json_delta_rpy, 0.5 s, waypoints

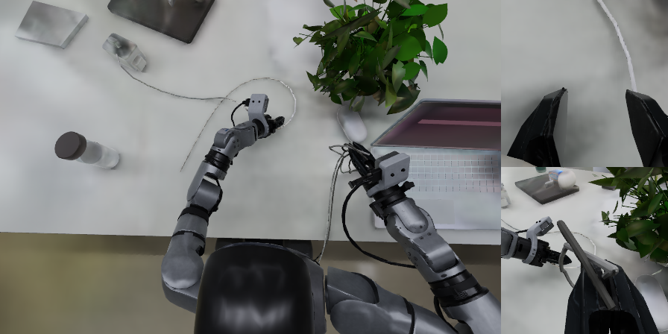R 265 -184 246, 87 41 -27, 43 -90 0, 3. L 408 -33 34, 54 -53 -65, -24 -84 49, 43. Camera 135 10 732, 17 4 -98, 3 -100 -4

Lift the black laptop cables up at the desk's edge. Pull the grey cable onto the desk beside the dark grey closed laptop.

{"right": {"position": {"x": 0.1, "y": -0.1, "z": 0.2}, "rotation": {"roll": -0.4, "pitch": 0.0, "yaw": 0.4}, "grip": 0.00}, "left": {"position": {"x": -10.3, "y": 9.7, "z": 20.0}, "rotation": {"roll": 0.4, "pitch": -2.2, "yaw": -3.1}, "grip": 0.55}}
